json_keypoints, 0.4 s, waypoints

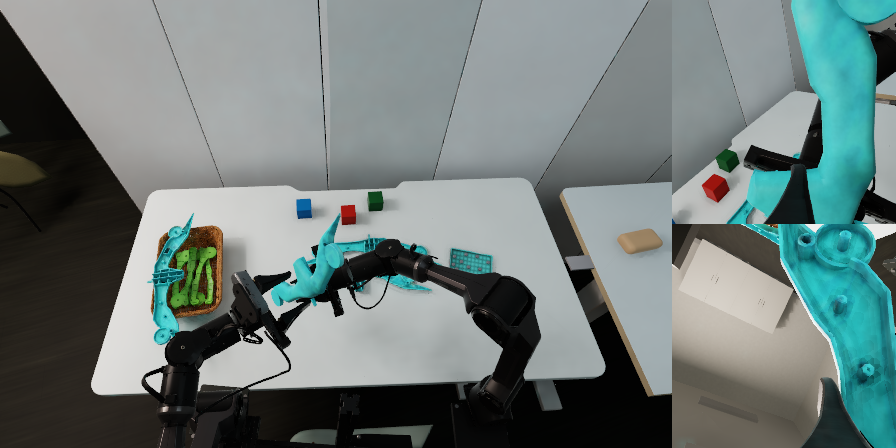R 221 125 284, -15 94 -31, -86 -28 -42, 37. L 166 123 402, 54 -82 -19, -84 -52 -13, 63. Camera -147 49 1095, 56 -2 -83, -6 -100 -2
{"right": {"points": [239.0, 12.0, 320.7, 245.1, 132.7, 296.0, 196.0, 116.8, 271.9]}, "left": {"points": [101.2, 221.8, 424.4, 131.3, 101.7, 396.6, 200.8, 145.0, 407.3]}}

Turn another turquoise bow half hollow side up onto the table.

{"right": {"points": [239.0, 12.0, 321.0, 229.2, 127.5, 288.5, 211.9, 121.9, 280.0]}, "left": {"points": [98.5, 224.6, 425.2, 126.8, 104.3, 395.7, 197.6, 147.3, 406.3]}}
